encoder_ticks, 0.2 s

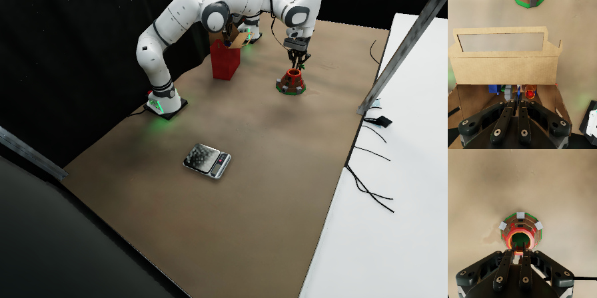R joints 45 56 2 -54 0 110 144, 551 34 140, -1 0 -100, -99 15 0, 20. L joints -59 8 -22 -121 4 126 -94, 106 -19 220, -1 0 -100, 21 -98 -1, 6. Camera 811 -1087 771, -37 48 -80, 84 54 -6
2558,2680,2066,1428,2042,3299,3686,20,1381,2136,1801,677,2089,3487,976,6

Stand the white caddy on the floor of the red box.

2563,2697,2064,1455,2041,3289,3690,20,1381,2143,1802,671,2095,3501,971,0
